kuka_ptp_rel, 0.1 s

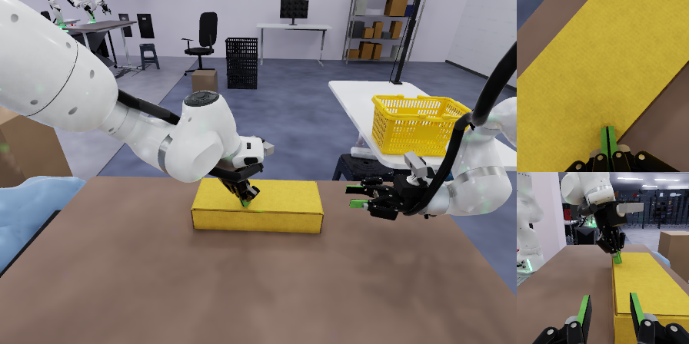R joints 8 19 -20 -130 83 81 -151, 486 -231 144, 1 100 0, 100 -1 7, 50. L joints -17 10 -18 -127 3 156 5, 515 46 96, 26 -22 -94, -64 -77 0, 4. Camera -113 2 595, 84 1 -54, 2 -100 1

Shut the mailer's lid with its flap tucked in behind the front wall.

R: GRIP(49.7)
L: PTP_REL {A1 0.36, A2 -2.18, A3 -0.13, A4 -0.46, A5 -1.69, A6 -1.68, A7 1.38}
L: GRIP(44.1)
